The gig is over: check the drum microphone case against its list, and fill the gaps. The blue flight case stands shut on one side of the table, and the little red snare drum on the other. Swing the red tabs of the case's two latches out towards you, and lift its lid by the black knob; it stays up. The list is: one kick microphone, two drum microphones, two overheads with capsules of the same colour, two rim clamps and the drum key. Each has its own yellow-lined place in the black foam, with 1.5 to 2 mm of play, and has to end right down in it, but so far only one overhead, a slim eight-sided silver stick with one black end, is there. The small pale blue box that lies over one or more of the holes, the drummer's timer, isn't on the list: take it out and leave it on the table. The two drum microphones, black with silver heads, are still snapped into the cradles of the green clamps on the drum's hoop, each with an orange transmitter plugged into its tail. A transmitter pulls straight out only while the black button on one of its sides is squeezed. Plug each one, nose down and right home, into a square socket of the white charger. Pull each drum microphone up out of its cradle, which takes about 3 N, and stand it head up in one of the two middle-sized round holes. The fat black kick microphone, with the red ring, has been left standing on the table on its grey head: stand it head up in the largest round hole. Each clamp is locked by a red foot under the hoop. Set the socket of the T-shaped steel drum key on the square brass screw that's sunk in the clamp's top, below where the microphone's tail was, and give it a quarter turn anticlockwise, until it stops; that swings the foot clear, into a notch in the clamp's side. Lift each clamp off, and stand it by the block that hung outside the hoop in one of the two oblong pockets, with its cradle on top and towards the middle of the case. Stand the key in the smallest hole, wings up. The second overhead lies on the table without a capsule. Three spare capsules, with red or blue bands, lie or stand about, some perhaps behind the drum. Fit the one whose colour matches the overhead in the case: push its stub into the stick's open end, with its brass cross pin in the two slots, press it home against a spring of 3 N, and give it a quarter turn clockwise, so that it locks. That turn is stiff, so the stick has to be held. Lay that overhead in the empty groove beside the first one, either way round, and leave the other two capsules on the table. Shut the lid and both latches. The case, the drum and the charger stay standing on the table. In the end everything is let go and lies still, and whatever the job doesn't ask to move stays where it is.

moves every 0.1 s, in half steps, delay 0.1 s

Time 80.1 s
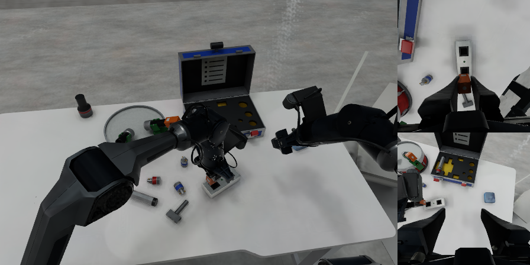C549 R559635363477582552592501539076 L513666354511599506559498419023

L507494502
L502494500
L500494500
L500496500
hold
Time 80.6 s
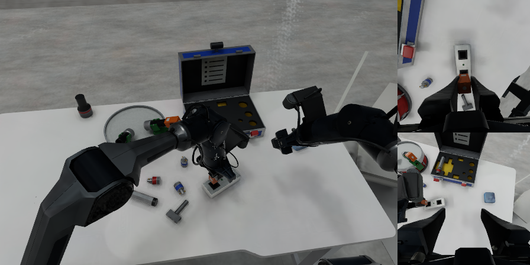C549 R559635363477582552592501539076 L514666355512599507558498419023

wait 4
L500504498
L500508498
L500512498
L501514498
L501512498
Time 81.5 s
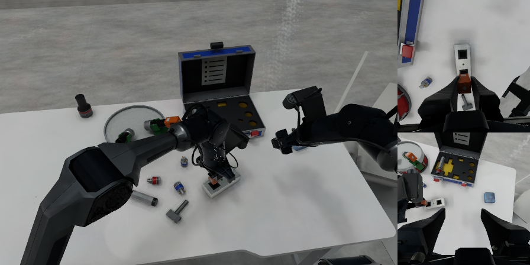C549 R559635363477582552592501539076 L514667354512599507558498419023

L502508500
L502506500
L502504500
L502504501
L500504500
L500504500
L500504500
hold
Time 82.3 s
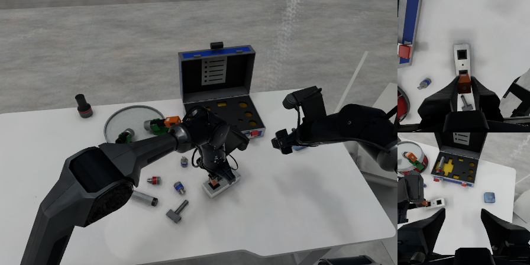C549 R559635363477582552592501539076 L515667354513599507558498419023

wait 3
L500504500
L500504500
L500508500
L500510500
L500512500
L500514498
L500516498
